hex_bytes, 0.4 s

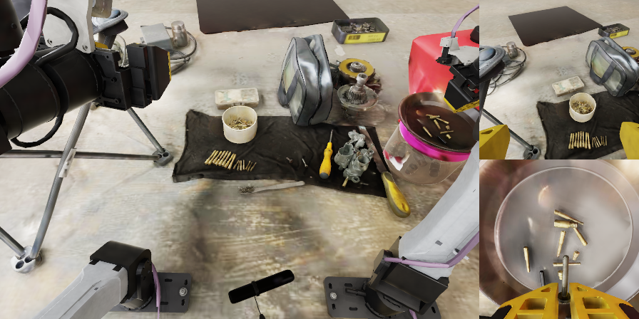R 446 365 419, 5 100 7, 98 -6 19, 7. L -147 187 317, 26 32 91, 96 0 -27, 79. Camera 567, -1 79 61, 100 1 0

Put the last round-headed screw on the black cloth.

8A74BF7F483D8466C9FFF800800800800800800263
